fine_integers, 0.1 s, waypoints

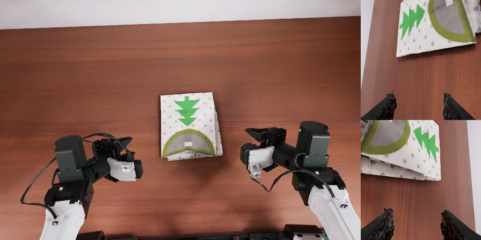R 275 -160 115, 59 60 -55, 68 0 73, 39. L 266 166 107, 60 -58 -55, -69 -3 -72, 40. Camera 22 24 895, 37 0 -93, -3 -100 -1
27490,-15982,11510,15934,21229,14250,3919,26551,16551,10726,-16383,20999,-14118,3963

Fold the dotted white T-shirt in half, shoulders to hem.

27660,-16426,12405,15575,21516,14507,3980,27112,17067,12181,-15995,21178,-14393,4028
